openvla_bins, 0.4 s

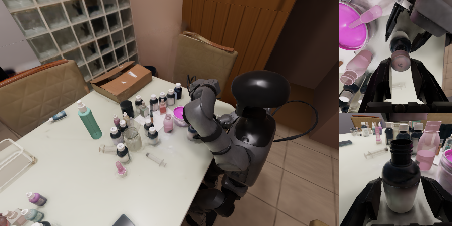R 110 88 763, -96 29 -7, -25 -69 67, 58. L 108 29 704, 1 67 74, 67 54 -50, 27. Camera 654, 0 -70 -72

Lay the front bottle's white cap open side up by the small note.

160 115 135 123 124 127 204 132 104 135 175 151 136 0
